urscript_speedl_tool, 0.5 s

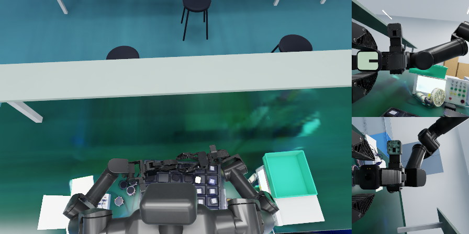R 8 1199 272, -99 0 -15, -15 17 97, 56. L -8 1197 270, 99 0 16, 2 98 -17, 37. Camera 1410, 0 91 42, 100 1 0

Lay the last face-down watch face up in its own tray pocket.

speedl(in_tool([0.001, 0.000, -0.050, 0.00, 0.00, 0.00]), a=5) # right
rq_move(116) # right
speedl(in_tool([-0.002, 0.091, -0.056, -0.84, 0.00, 0.15]), a=5) # left
rq_move(194) # left
